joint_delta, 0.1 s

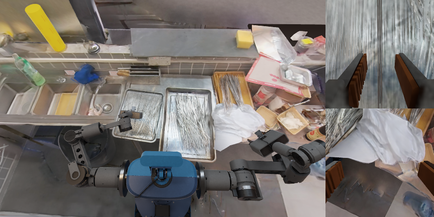R joints -102 3 112 -70 131 -8, 215 -490 336, 55 4 -84, 50 -82 29, 68. L joints 0 59 -102 -65 78 -68, 468 216 69, 46 -6 -89, -12 -99 0, 25. Camera -88 -15 1211, 47 2 -88, 2 -100 -1

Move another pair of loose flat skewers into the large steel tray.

L496502502497503500499
